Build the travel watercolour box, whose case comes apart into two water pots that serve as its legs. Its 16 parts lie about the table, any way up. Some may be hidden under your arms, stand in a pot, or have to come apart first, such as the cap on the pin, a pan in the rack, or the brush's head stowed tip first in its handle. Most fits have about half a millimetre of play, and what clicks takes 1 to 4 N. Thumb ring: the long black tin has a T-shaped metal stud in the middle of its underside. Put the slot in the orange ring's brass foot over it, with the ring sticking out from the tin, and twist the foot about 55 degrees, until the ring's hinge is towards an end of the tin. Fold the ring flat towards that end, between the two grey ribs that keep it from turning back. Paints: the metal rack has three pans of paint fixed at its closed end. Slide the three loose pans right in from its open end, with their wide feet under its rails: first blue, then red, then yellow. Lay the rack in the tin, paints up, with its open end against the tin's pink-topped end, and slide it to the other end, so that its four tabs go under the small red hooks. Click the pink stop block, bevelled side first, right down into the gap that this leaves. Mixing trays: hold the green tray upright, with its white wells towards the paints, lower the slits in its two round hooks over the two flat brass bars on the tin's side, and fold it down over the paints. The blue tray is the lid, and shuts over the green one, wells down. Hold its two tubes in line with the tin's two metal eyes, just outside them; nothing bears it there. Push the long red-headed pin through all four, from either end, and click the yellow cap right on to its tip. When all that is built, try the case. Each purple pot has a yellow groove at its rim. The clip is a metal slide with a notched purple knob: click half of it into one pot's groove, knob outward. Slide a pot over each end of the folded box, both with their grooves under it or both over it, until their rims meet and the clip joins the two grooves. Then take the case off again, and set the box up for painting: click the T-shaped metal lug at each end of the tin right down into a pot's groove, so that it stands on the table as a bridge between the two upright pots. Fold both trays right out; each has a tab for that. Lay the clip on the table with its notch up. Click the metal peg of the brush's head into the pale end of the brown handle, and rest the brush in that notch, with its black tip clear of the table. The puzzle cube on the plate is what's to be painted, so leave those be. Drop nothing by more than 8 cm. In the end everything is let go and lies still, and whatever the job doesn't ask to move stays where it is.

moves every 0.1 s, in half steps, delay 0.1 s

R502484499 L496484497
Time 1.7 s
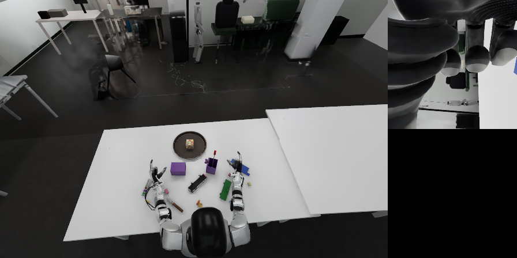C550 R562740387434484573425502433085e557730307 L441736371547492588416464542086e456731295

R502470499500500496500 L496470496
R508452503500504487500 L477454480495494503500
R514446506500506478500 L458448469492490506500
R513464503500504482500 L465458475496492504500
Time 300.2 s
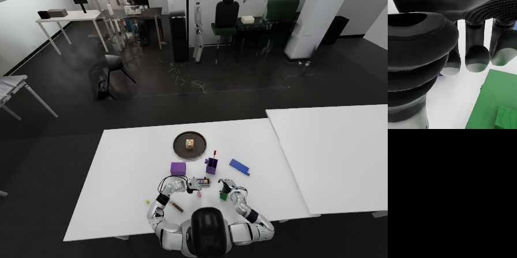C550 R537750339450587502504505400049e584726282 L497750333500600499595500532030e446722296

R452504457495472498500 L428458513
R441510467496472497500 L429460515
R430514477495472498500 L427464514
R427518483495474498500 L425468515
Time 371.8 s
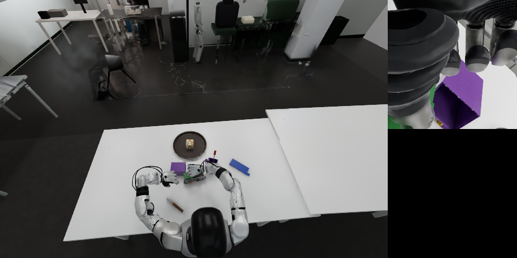C550 R495745364485586549596501528031e543695323 L465737339501600499595499531033e438705298

R503518505
R505518506
R506518508
R506520508
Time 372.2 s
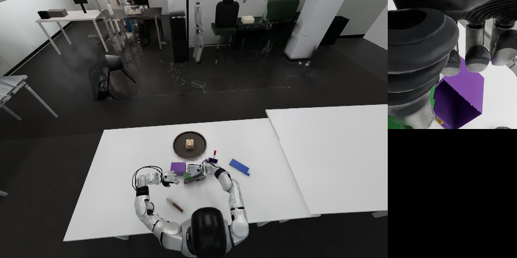C550 R494746365484586549596502527031e541697323 L465737339501600499595499531033e438705298

R505518506
R509510505
R509510500
R508510498500498496466
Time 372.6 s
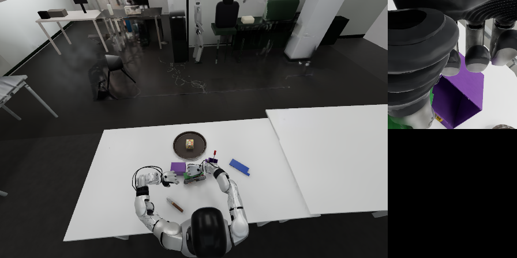C550 R494747366484586549596502527031e539699322 L465737339501600499595499531033e438705298

R505510497500498496466
R505510497498498496493
R504506500
R504504500
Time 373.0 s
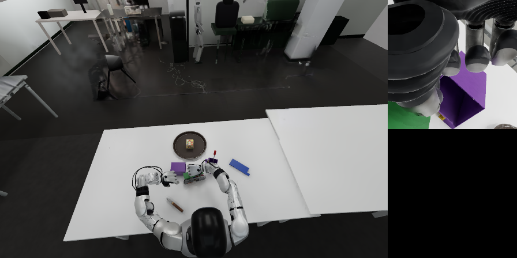C550 R494748365485586549596501528000e539700322 L465737339501600499595499531033e438705298

hold
hold
hold
hold
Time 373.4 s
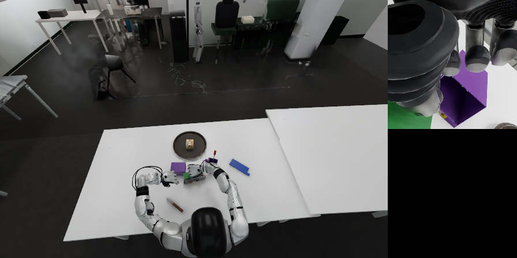C550 R495749365485586549596501528000e539700322 L465737339501600499595499531033e438705298

hold
R500494500
R498486501
R498482501
R496480502
R496484500501500502535
R496488500501500502535
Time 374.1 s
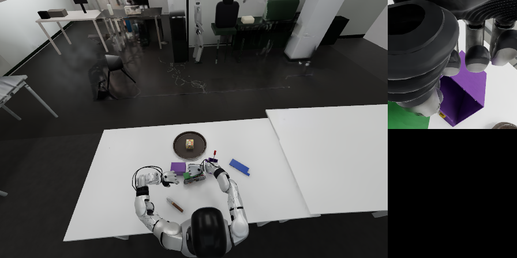C550 R495747365486586548596500528006e539698322 L465737339501600499595499531033e438705298

R494490501501500502520
R495490503
R495490503
R495490503
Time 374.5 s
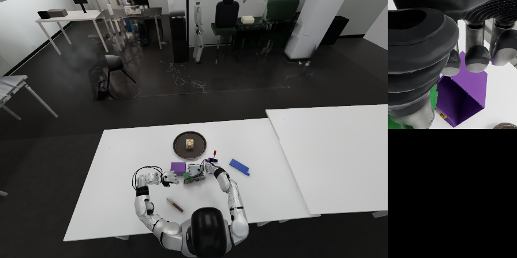C550 R495747365486587548596500529031e539698322 L465737339501600499595499531033e438705298

R496492502
R496500500498498501500
R497506499
R500510500497498499500
